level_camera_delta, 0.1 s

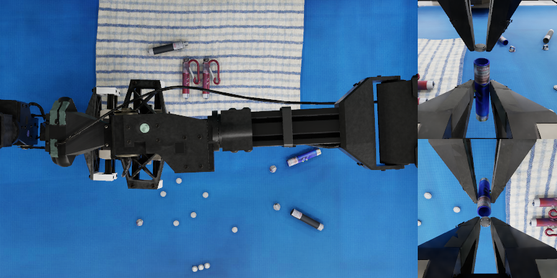R -77 747 4, 4 100 1, 2 -1 100, 7. L -85 790 3, 100 1 -3, -3 0 -100, 12. Camera 860, 1 100 0, 100 -1 0

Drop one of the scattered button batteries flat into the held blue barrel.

R494493501500500502495 L500500500500500500488
